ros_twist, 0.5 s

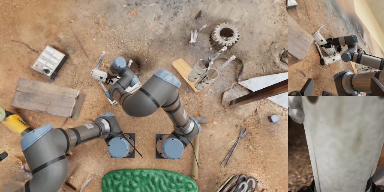R 476 288 23, -3 42 -91, -94 30 17, 72. L -14 602 478, 69 -56 -47, 4 -61 79, 88. Camera 80 3 1257, 21 1 -98, 2 -100 -1

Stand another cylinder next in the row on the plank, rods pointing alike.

right_twist: {linear: {x: 0.024, y: -0.005, z: 0.136}, angular: {x: -0.12, y: 0.19, z: 0.06}}
right_gripper: {position: 0.032}
left_twist: {linear: {x: 0.000, y: 0.000, z: 0.000}, angular: {x: 0.00, y: 0.00, z: 0.00}}
left_gripper: {position: 0.088}
